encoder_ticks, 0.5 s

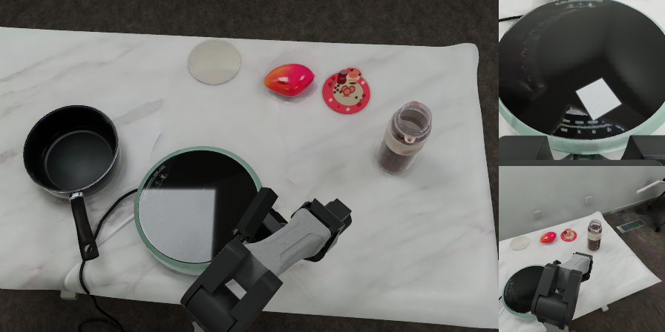R joints -62 98 58 -65 -44 -109, 187 -171 50, 53 48 -70, 66 -75 -2, 22. Camera -141 -40 1257, 38 -12 -92, -31 -95 0
1338,3158,2705,1310,1551,809,22

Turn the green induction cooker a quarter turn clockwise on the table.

1335,3134,2684,1315,1544,826,0
